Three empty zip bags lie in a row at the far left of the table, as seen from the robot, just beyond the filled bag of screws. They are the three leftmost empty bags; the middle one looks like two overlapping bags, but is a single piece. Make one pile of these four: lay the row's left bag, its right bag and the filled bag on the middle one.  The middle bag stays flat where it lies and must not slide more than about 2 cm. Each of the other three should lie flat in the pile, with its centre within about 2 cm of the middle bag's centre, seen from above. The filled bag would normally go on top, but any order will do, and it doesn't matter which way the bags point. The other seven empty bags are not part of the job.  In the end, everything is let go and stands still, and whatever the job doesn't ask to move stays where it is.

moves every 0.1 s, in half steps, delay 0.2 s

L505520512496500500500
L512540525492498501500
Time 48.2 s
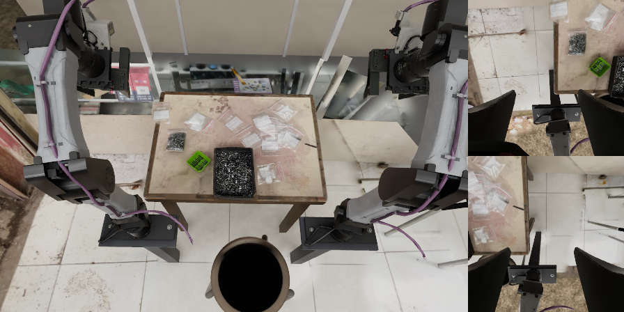C563 R594637369496589546600505499087 L426646369505589546600497496087

L515560539488496499487
L520570544484496499487
L518572543484494501492
L520572542484494501491
L520570542484494503491
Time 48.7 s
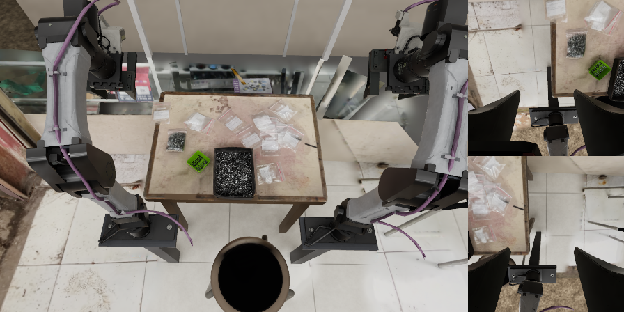C563 R594637369496589546600505499087 L429656375506592539600495496075

L518570545484492503495
L511548531490494503500
L511548531490494503491
L515552537490494503491
L520568546488494501494
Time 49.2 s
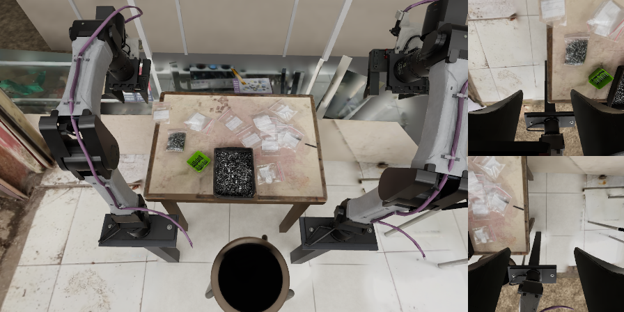C563 R594637369496589546600505499087 L433670382505596528600496498065

L515550533490494501500
L513546533492494503491
L515546539492496503491
L520560550490496503495
L516542543494496503500
